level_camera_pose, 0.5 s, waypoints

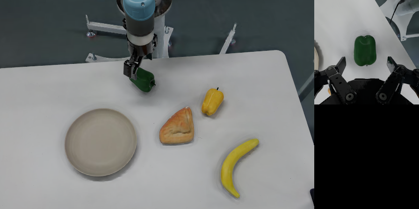R -39 879 573, 0 100 0, 54 0 84, 88. Camera 969, 1 89 45, 100 -1 0
R490720393500600500554500584088

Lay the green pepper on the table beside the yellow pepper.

R490738394500600501559499581088
